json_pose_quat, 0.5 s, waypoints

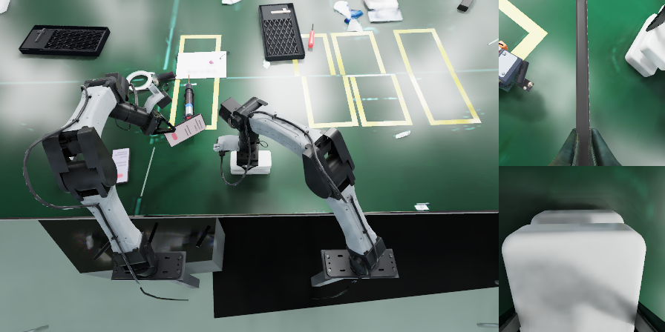R 326 17 52, -2 8 -100, 100 -2 -2, 62. L 399 257 136, 11 -68 -72, -77 -52 37, 8. Camera -113 -7 848, 46 2 -89, -1 -100 -2
{"right": {"position": [0.326, 0.017, 0.052], "rotation": [0.036, -0.714, -0.699, -0.020], "gripper": 0.062}, "left": {"position": [0.399, 0.257, 0.136], "rotation": [0.310, 0.848, -0.378, 0.203], "gripper": 0.008}}

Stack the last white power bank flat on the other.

{"right": {"position": [0.328, 0.019, 0.040], "rotation": [0.030, -0.717, -0.696, -0.024], "gripper": 0.051}, "left": {"gripper": 0.000}}
